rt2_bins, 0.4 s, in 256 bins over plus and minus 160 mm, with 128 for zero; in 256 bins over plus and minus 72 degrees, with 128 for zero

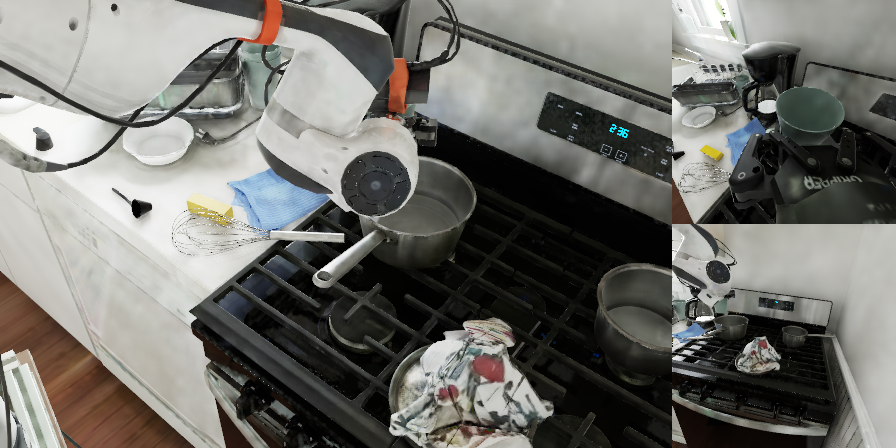R 658 50 262, 57 71 -41, 79 -62 3, 80. Camera 152 -604 839, 39 61 -69, 84 -54 0

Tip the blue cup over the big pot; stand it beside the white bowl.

0 146 102 128 129 128 124 140
